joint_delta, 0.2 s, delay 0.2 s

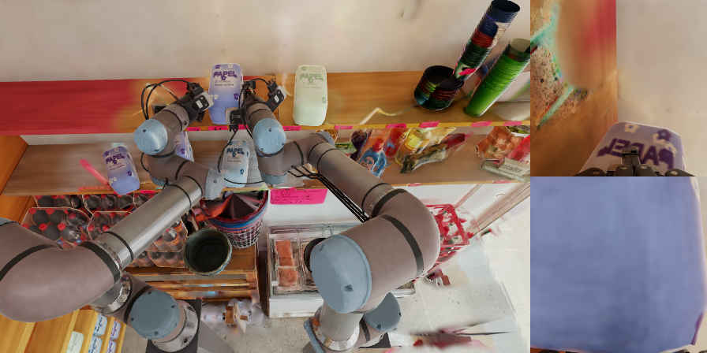R joints 113 -82 105 -185 -98 98, 610 50 457, 92 22 -32, 33 -1 95, 48. L joints 63 -96 119 -185 -82 82, 606 180 461, 90 -32 -31, 32 -1 95, 0. Camera -160 0 1096, 57 0 -82, -2 -100 -1

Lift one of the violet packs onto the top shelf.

R488535482471521493499 L515547483456483512499
